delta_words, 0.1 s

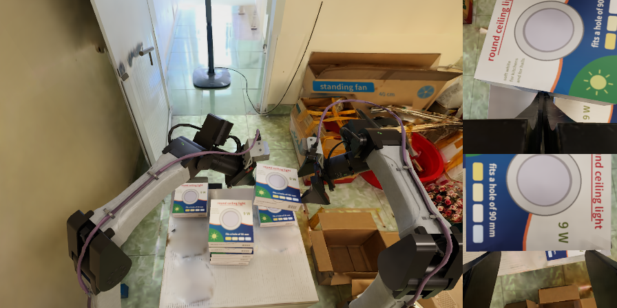R 207 576 386, -81 58 7, 12 4 99, 86. L 69 570 397, 84 54 7, 7 2 -100, 0. Camera 835, 1 75 66, 100 -2 0

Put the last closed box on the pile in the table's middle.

R left 55 up 23 near 15 tipaway 4 ccw 3 tipleft 5 open 1 L left 23 up 25 near 32 tipaway 1 cw 1 tipright 4
